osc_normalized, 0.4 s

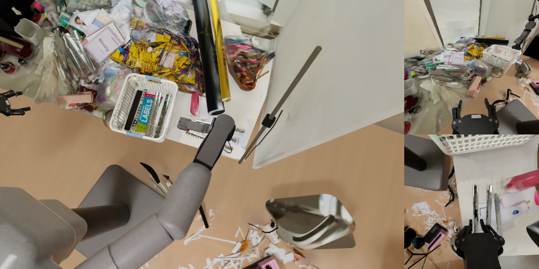R 562 -246 20, 1 12 -99, 98 21 3, 24. L 266 424 150, 75 -33 -57, -39 -92 1, 70. Camera 358 -348 1064, 19 13 -97, 55 -83 -1

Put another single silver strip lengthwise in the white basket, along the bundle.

[-0.018, -0.001, -0.043, -0.001, 0.009, -0.005, 1.00, 0.000, 0.000, 0.000, 0.000, 0.000, 0.000, -1.00]
